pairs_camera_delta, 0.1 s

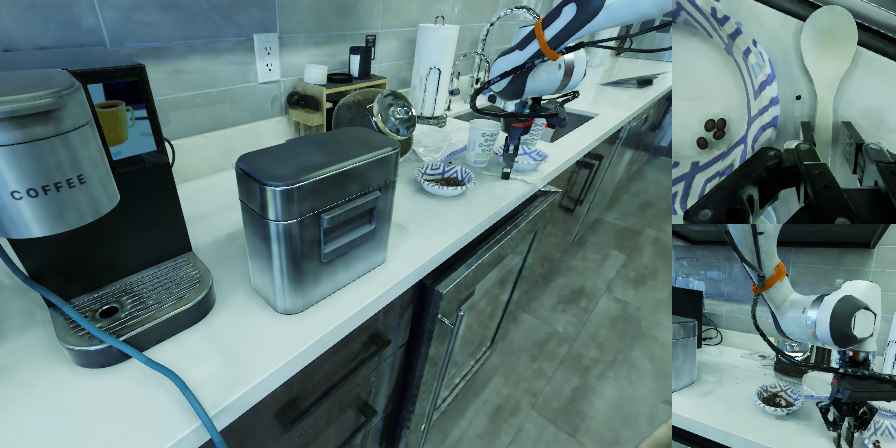R 454 -137 940, 7 83 55, -43 52 -74, 26. Camera 401, 2 -84 -54

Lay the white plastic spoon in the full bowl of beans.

position x=+0 y=+0 z=+2 rotation rx=+0.3 ry=-0.5 rz=-0.1 grip=-1
